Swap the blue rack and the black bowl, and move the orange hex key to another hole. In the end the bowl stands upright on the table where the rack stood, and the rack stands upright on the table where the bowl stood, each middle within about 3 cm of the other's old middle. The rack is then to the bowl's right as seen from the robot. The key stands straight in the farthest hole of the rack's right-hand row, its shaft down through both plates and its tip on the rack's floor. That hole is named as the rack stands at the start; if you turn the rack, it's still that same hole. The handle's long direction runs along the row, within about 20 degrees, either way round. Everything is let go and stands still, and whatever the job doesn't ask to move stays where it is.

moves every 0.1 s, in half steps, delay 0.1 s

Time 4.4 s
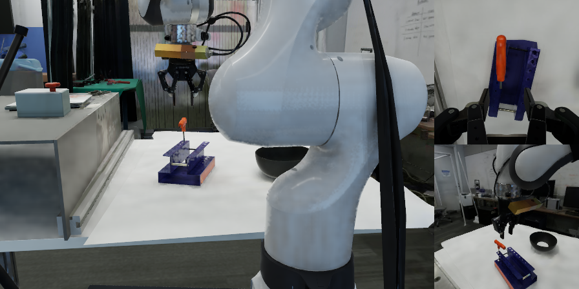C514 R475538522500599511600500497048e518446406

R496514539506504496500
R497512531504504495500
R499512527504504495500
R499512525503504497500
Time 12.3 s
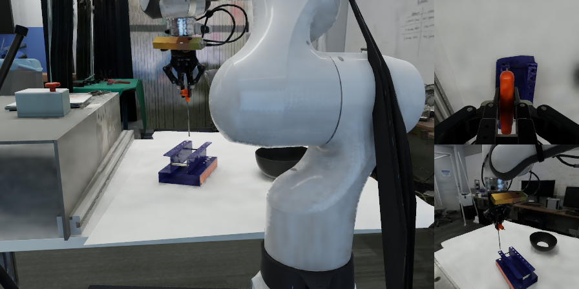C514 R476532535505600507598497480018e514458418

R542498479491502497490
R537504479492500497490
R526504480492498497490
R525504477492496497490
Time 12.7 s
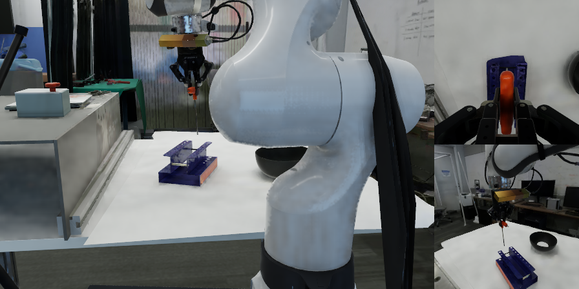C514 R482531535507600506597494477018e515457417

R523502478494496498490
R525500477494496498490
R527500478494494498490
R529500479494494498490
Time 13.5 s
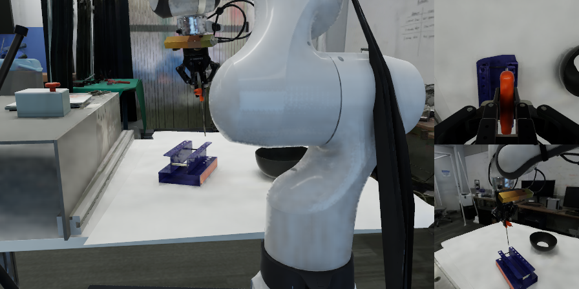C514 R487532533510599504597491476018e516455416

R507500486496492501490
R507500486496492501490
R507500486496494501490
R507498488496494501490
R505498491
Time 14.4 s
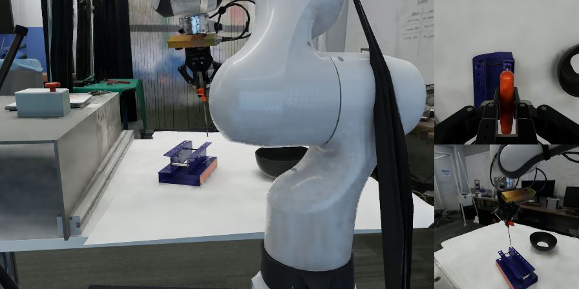C514 R488531532510599503597490480018e517454415

hold
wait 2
R502506501502502501490
R504510499504502501490
R504510499
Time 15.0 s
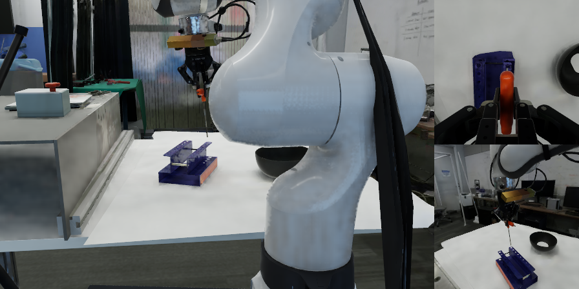C514 R488532531510599502597490480018e517454415

R506512500506502500490
R506512502508502501490
R504510501508502501490
R503510503508504501490
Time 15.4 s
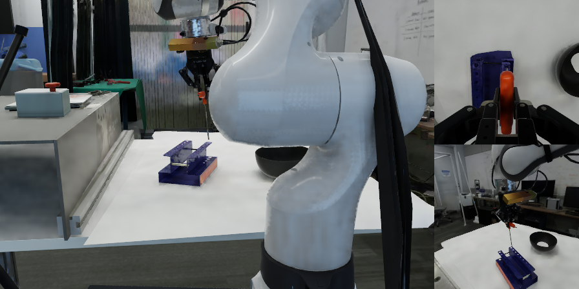C514 R489534530510599503598491480018e517453414

R503508503506504500490
R502508505506504500490
R500510506506504500490
R499506508506504500490
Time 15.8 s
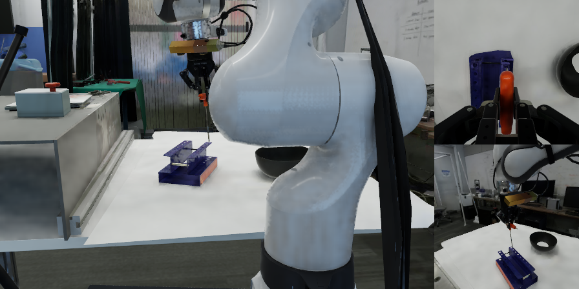C514 R490535530510599503598491480018e518453414

R499504508506504500490
R501500509506504500490
R501500509506504500490
R501500509506504500490
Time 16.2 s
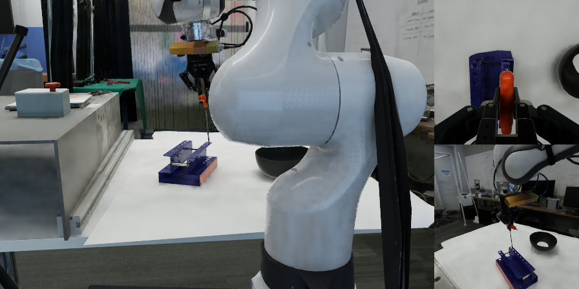C514 R490536530510599504598491480018e518452413

R500500511506504500490
R500500506504504499490
R501500504
hold
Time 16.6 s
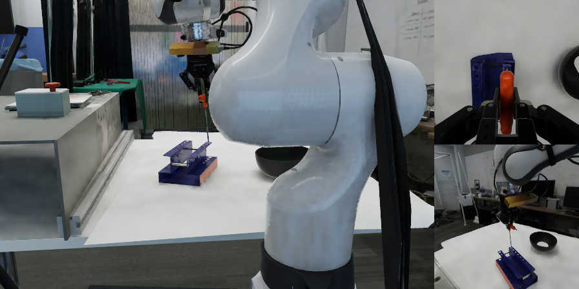C514 R489536530509599505597492479018e518452413

hold
hold
hold
hold
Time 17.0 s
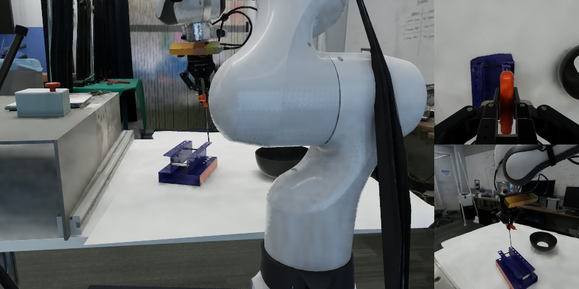C514 R490536531510599506597492478018e518452413

hold
hold
hold
hold
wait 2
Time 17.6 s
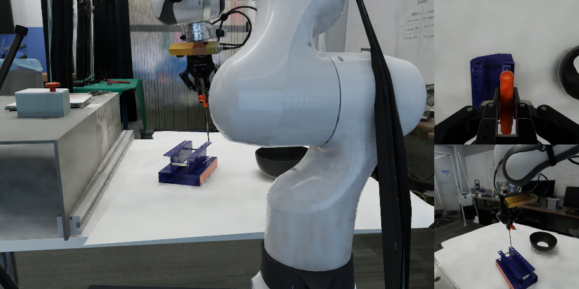C514 R490536531510599506597492478018e518452413

hold
R500506500
R500512500499500502490
R498516499
R500520500
R499522502
R499522502
R499522502
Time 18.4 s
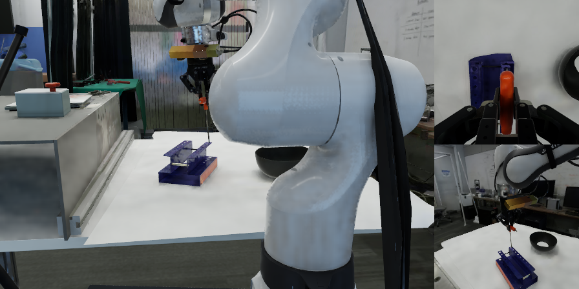C514 R490538530510599506597491478018e518452413

R499524502
R499522504
R499522504
R499524504
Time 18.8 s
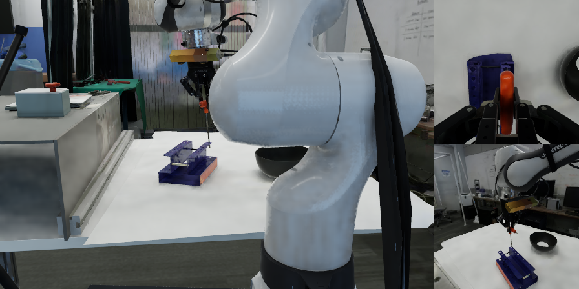C514 R490541530510599506597491478018e518452413

R499524504
R501526504
R500526506
R500524506
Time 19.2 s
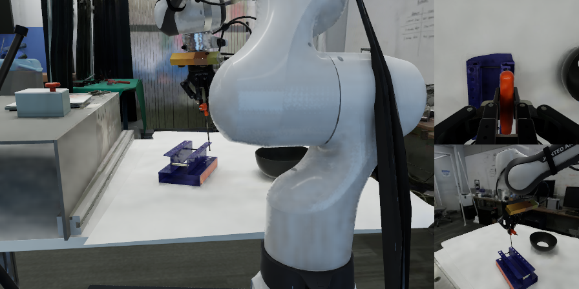C514 R490543530510599506597492478018e518452413

R500524506
R500524506
R499524508
R497522508
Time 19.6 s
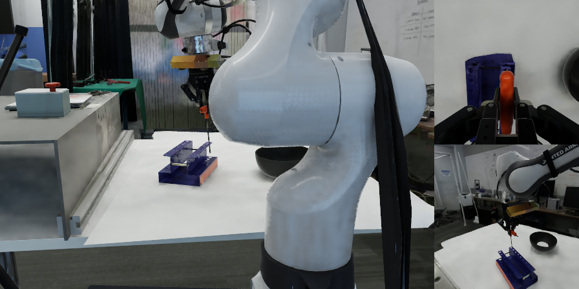C514 R491545529510599506597492478018e518452413

R497518508
R497516508
R499514508
R499514508
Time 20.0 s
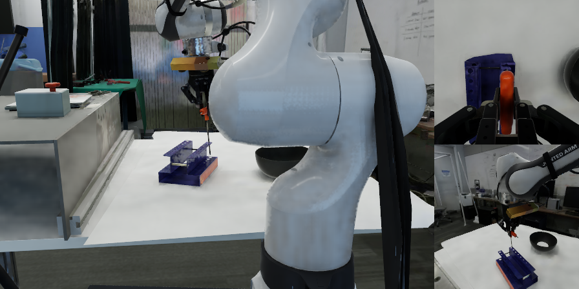C514 R491546529510599506597492478018e518452413

R497518509
R497522509
R500524506501500504490
R501524503502500507490
R502522501504500508490
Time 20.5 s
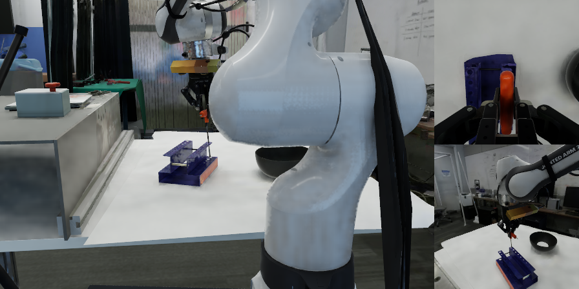C514 R491548529510599506597492478018e518453414

R501520496503500510490
R501518492505500510490
R500512487504500512490
R500510483504500512490
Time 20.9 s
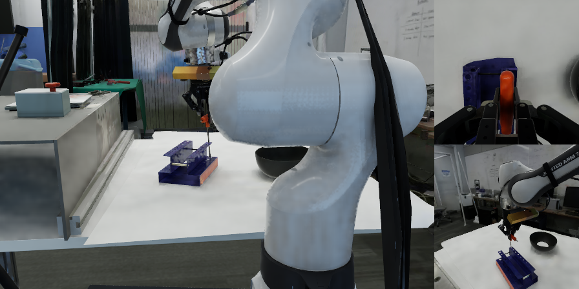C514 R491552530508599509597494478018e518453414

R501508481503500514490
R498502482502500511490
R497502484500500511490
R494502487498498510490
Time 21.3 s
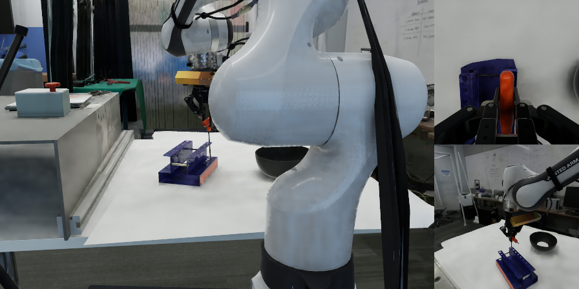C514 R492554530506599511597497478018e519451413

R491500488499498508490
R491498490499498508490
R493494491499498508490
R493494491499498508490
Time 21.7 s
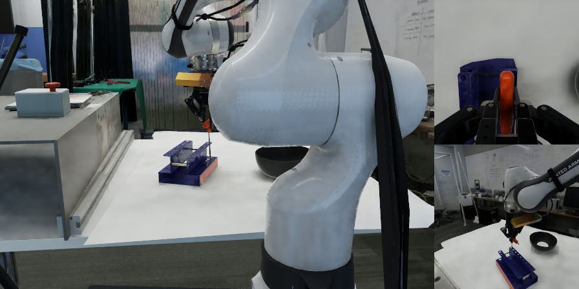C514 R492555529505599512597498477018e520451412

R493494491497498508490
R493494491497498508490
R494494494498498506490
R498494495
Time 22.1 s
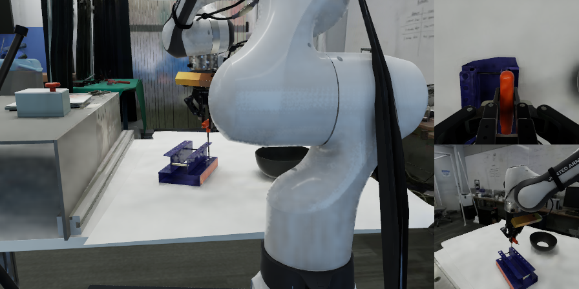C514 R492555528504599512597499477018e520451412

R498496495
R497500497
R497502497
R496502499
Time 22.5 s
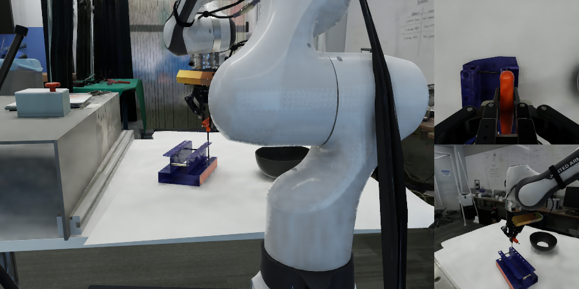C514 R492554528502599512598501478018e520450411

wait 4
R499506496
R496508492
R496512492
R498512495
R499510497
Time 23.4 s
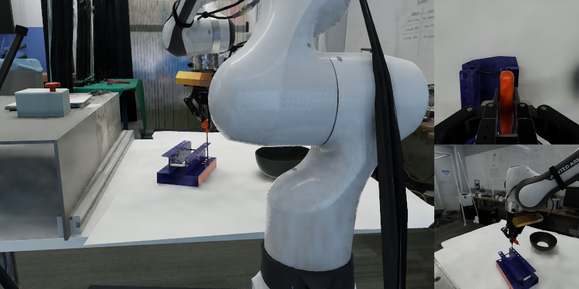C514 R491555527502599511598500478018e520450411

R501510498
R501510498
R501510498
R501510498502502501529
R501510498502502501529
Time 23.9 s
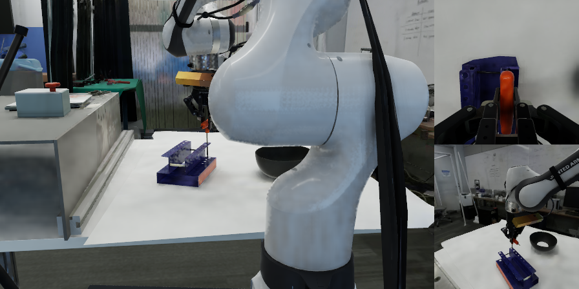C514 R491555527502599511598501478018e520450411

R501510498500502500528
R501502503502500501518
R501494509503502499509
R501492509
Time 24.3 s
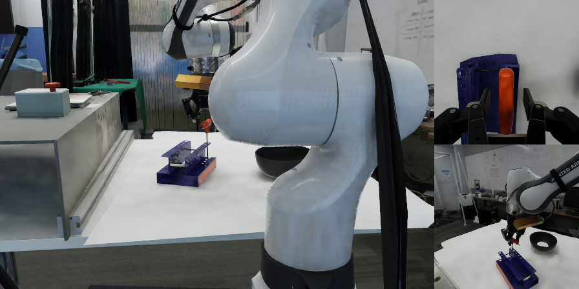C514 R491557526502599510598501478046e520450411

R502494507
R502494505
R502496505
R502496505
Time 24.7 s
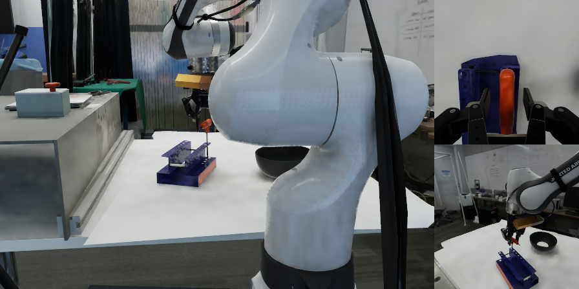C514 R491557526501599511598501478046e520450411

R501498504
hold
R500470500
R501442498
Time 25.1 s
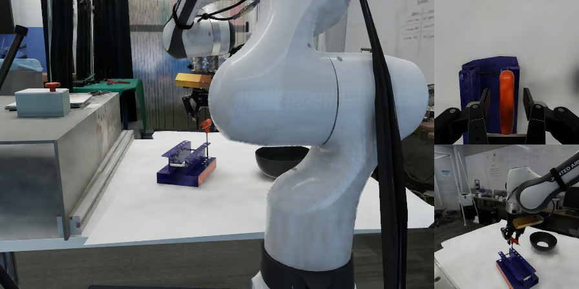C514 R491556527501599512597501477046e520450411

R532422488495500496500
R561412478490500492500
R583450471487498489500
R592492470485496488500
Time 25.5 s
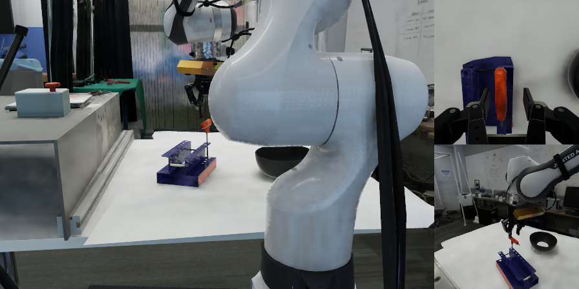C514 R493548527503599512597500476046e521448408

R596528471485494488500
R573538475488494491500
R573544475486494491500
R573548475486494491500
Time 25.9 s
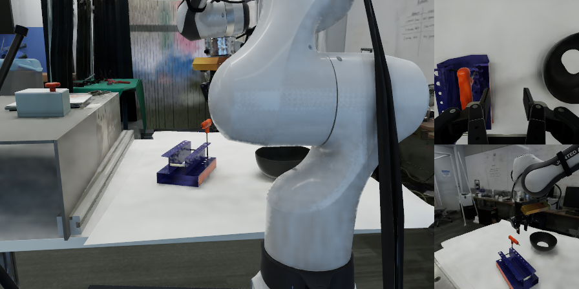C514 R506546524508599506597494475046e523446407

R582552474485494488500
R566544482488492491500
R559546483488492491500
R550546484490492492500
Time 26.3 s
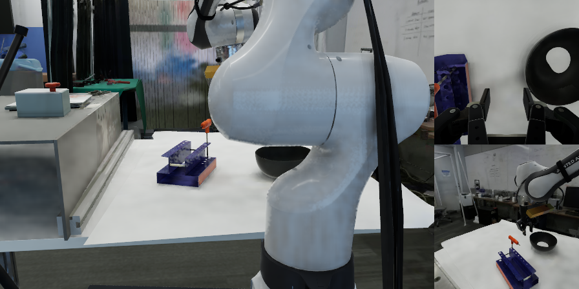C514 R517552521513599501596488474046e525447408

R548546485490492492500
R543546486489492494500
R536538490493492495500
R526534492495494496500
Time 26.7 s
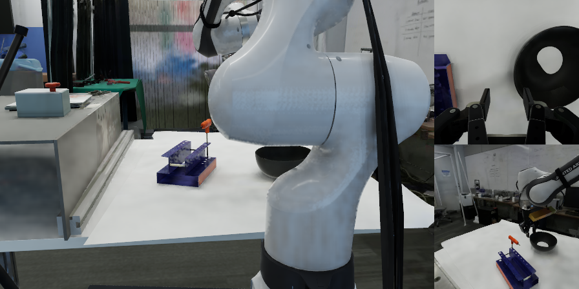C514 R523557519516599498596484475046e525448409

R519532494496494499500
R516532497496492499500
R515532499498492499500
R515534501498492499500
